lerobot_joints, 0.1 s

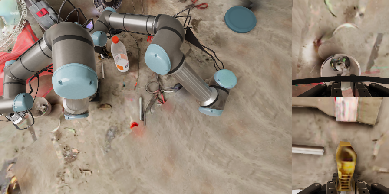R joints 153 -38 58 -95 -103 142, 264 274 23, 8 -34 -94, 97 23 0, 31. L joints 189 -112 144 -128 -99 56, -139 691 119, 14 14 -98, -69 73 1, 22. Camera -304 29 991, 26 -1 -97, -1 -100 1
{"right_j1.pos": 152.8, "right_j2.pos": -37.5, "right_j3.pos": 58.0, "right_j4.pos": -94.6, "right_j5.pos": -102.9, "right_j6.pos": 141.6, "right_grip.pos": 35, "left_j1.pos": 189.2, "left_j2.pos": -112.2, "left_j3.pos": 143.9, "left_j4.pos": -128.0, "left_j5.pos": -99.1, "left_j6.pos": 55.6, "left_grip.pos": 25}

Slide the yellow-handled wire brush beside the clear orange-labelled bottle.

{"right_j1.pos": 153.0, "right_j2.pos": -37.5, "right_j3.pos": 57.9, "right_j4.pos": -94.6, "right_j5.pos": -102.8, "right_j6.pos": 141.8, "right_grip.pos": 0, "left_j1.pos": 189.2, "left_j2.pos": -112.2, "left_j3.pos": 143.9, "left_j4.pos": -128.0, "left_j5.pos": -99.1, "left_j6.pos": 55.6, "left_grip.pos": 25}
